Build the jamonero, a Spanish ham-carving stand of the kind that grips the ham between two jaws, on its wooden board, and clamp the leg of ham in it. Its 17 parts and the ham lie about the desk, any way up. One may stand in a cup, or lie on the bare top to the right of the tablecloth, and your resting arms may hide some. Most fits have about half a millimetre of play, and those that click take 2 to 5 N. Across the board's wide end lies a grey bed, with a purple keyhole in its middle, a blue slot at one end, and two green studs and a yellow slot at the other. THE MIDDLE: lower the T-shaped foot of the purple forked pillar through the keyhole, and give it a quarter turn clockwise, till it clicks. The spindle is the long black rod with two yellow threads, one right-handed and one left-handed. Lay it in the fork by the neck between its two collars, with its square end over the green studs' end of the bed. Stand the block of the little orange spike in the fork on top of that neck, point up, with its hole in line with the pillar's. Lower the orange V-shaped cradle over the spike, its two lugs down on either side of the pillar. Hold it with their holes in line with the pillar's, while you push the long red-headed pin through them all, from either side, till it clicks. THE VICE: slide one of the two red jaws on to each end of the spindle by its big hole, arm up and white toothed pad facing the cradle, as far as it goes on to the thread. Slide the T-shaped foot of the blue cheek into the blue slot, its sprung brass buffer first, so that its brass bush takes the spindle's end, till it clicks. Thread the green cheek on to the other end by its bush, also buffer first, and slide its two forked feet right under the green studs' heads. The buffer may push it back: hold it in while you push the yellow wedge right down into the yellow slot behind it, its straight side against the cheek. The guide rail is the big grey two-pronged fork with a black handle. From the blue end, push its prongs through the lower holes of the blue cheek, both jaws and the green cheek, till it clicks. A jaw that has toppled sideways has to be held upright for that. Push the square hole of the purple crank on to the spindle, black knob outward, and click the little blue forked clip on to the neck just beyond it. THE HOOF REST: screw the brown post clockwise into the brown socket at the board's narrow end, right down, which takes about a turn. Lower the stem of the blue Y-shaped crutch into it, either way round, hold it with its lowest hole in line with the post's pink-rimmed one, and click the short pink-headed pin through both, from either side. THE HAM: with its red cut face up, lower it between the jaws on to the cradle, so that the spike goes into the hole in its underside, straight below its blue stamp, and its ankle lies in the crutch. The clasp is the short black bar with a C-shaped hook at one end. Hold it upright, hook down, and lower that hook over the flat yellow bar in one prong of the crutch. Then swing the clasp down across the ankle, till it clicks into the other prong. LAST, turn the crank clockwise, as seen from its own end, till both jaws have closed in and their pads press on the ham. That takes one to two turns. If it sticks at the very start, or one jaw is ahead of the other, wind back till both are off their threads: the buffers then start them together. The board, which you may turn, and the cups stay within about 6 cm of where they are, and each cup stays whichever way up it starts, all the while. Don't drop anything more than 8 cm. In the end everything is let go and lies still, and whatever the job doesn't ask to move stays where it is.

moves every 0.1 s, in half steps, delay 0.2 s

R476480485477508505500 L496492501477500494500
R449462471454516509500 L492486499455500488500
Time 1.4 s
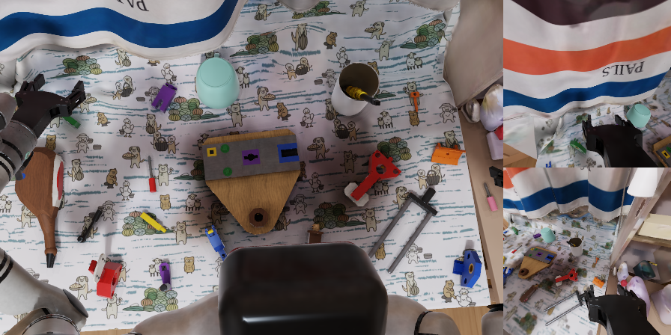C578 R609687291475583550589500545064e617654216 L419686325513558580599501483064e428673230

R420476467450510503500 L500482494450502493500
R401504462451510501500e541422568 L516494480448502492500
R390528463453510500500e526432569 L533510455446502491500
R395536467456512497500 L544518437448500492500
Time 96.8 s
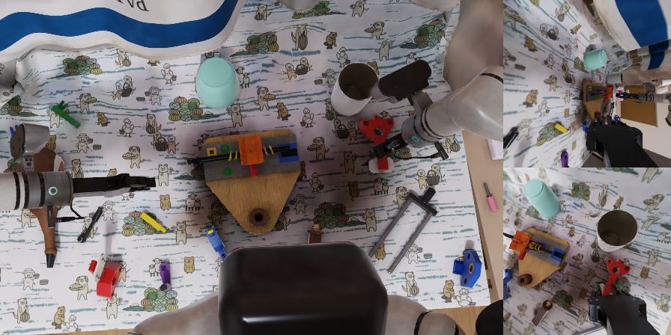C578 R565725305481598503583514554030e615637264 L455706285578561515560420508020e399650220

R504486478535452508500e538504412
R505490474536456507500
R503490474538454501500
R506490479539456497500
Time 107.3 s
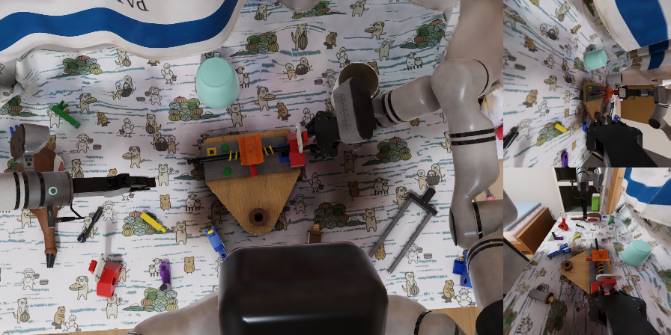C578 R526718307439579492487500599020e584666263 L455706285578561515560420508020e399650220

R491500501e508496503
R491500501e510496501
R495498502
R496498501
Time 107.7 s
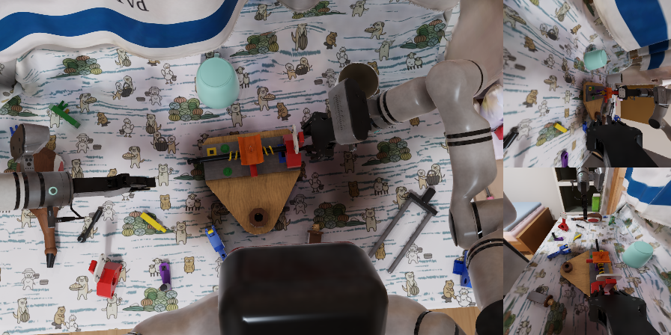C578 R524718307439579492487500599020e584666263 L455706285578561515560420508020e399650220

R494498500
R492500499
R492500499
R491500501
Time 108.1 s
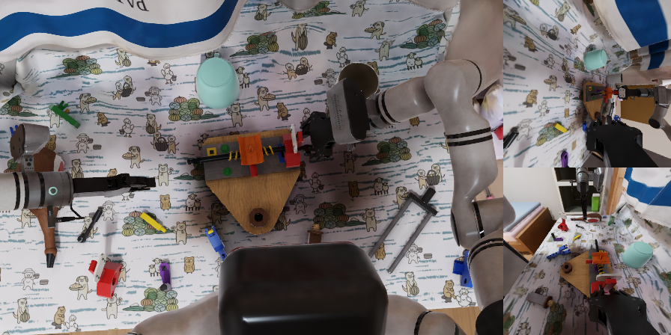C578 R523718307439579492487500599020e585665264 L455706285578561515560420508020e399650220

R491500501
R490500499
R490500499
R491500501e508496503
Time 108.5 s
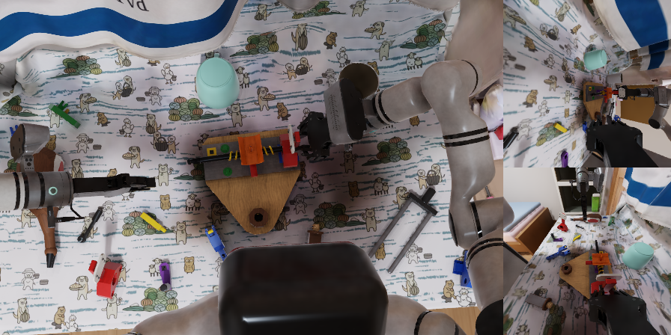C578 R522718307440579492487500599020e584665264 L455706285578561515560420508020e399650220

R493500502e508496503
R497500503
R496500501
R494500500
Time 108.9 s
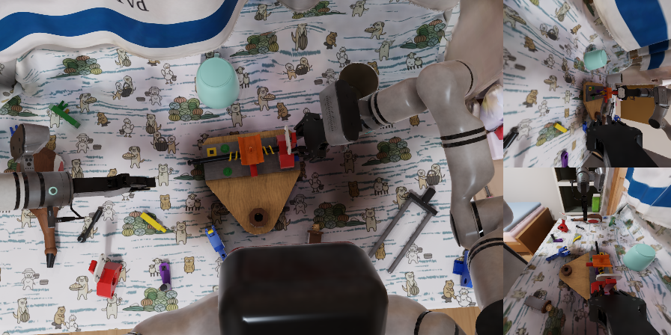C578 R520718306439579492487500599020e585665264 L455706285578561515560420508020e399650220

R490500499
R490500499
R490500499
R492500499
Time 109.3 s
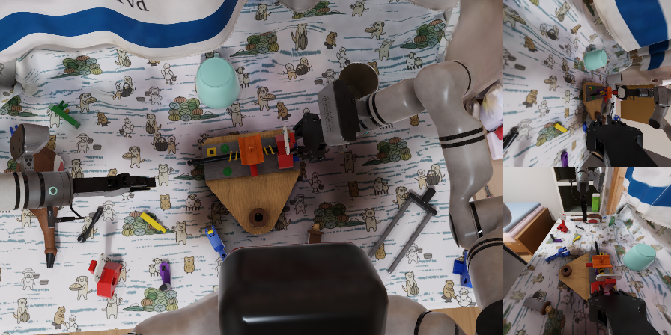C578 R519718306440579492487500599020e584665264 L455706285578561515560420508020e399650220

R494498500e508496501
R494498500e510496501
R495498502
R493498502
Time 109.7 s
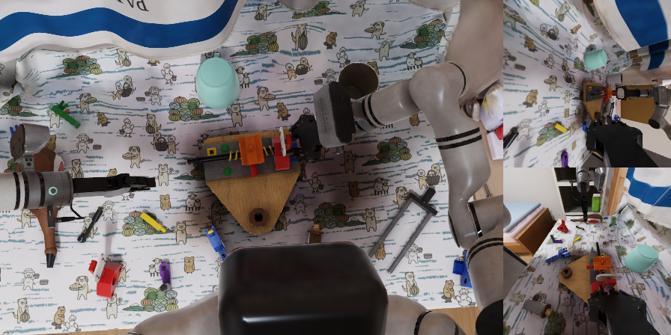C578 R518718305439579492487500599020e584665264 L455706285578561515560420508020e399650220

R491498501
R492498499
R492500499
R492500499
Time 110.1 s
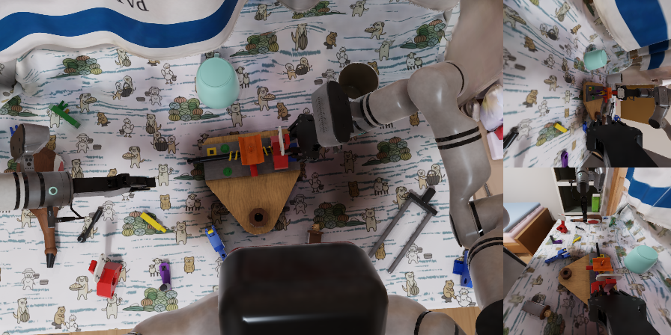C578 R517718306440579492487500599020e584665264 L455706285578561515560420508020e399650220

R491500501
R491498501
R490500499
R492500499e508496503
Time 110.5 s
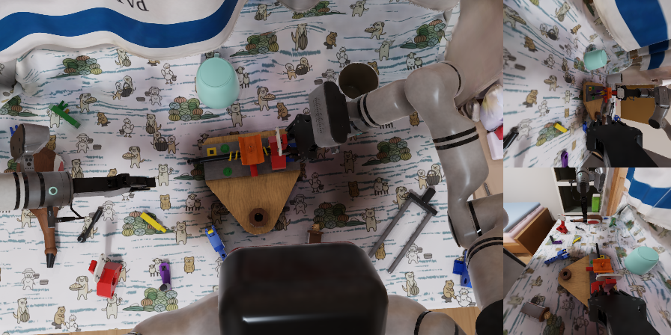C578 R516718306440579492487500599020e584665264 L455706285578561515560420508020e399650220

R492500499e509494503
R495498502
R493498502
R491498501
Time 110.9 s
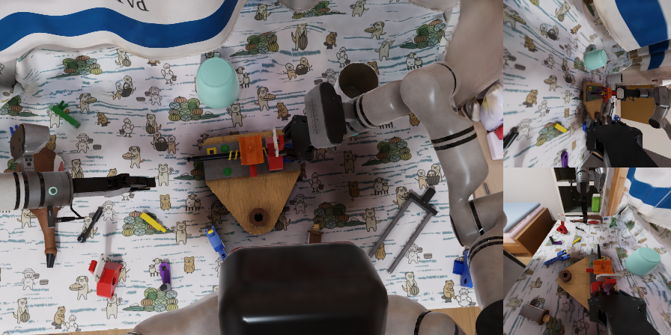C578 R515718305440579492487500599020e585665265 L455706285578561515560420508020e399650220

R489498500
R490498499
R488498498
R486496497
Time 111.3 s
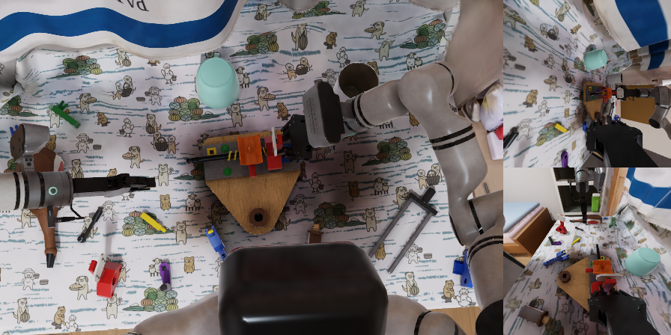C578 R514718305440579492487500599020e584664265 L455706285578561515560420508020e399650220

R500500500500500500490
hold
hold
hold
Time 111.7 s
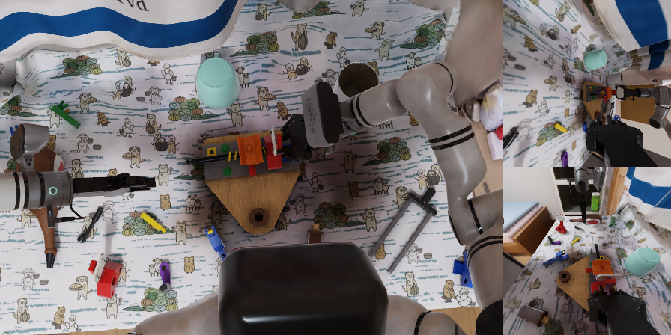C578 R514718306440580493487500599020e584664265 L455706285578561515560420508020e399650220

hold
R497500501500500500514
R497500501500500500508
R500500500500500500506
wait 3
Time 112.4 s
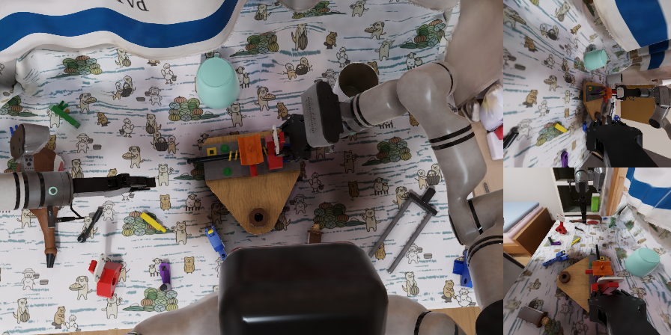C578 R514718306440580493488500599027e584664265 L455706285578561515560420508020e399650220

hold
R515484501 L483502481478492503510
R526468503 L464504464457484506510
R544458484504502508500 L452504455452482510507
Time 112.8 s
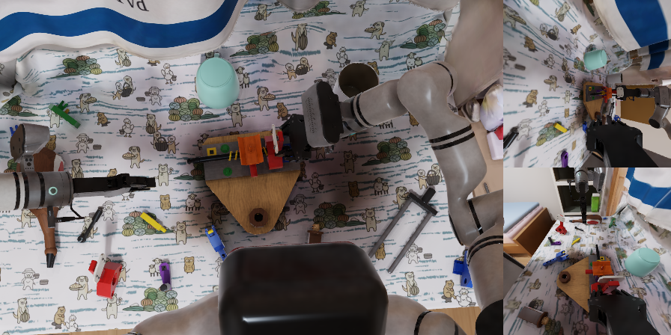C578 R514718305440580492487500599027e585664264 L455706284578561514560421512021e399649221

R555456460505504515500 L450502455451480512500
R584474445502506518500 L450500455453478513500
R601484445503506520500 L449498454454478515500
R613492451501508520500 L449500454454476515500
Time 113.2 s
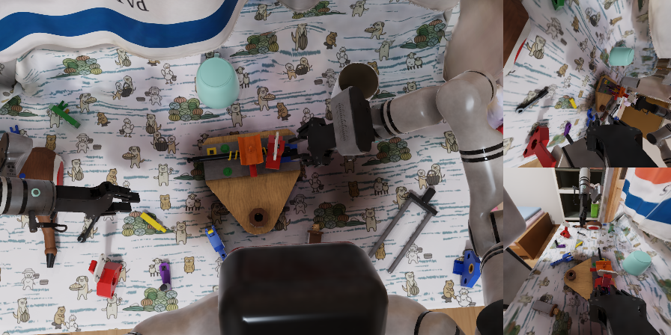C578 R523709301434575495489496599027e593665258 L446707275572569503560435547029e395643222

R613492458501508520500 L449500454455476518500e492478505
R616490478502510524500 L452502455455476520500e494482506
R615488493503510529500 L454504456457476521500
R570492500500508517500 L458506457460474522500
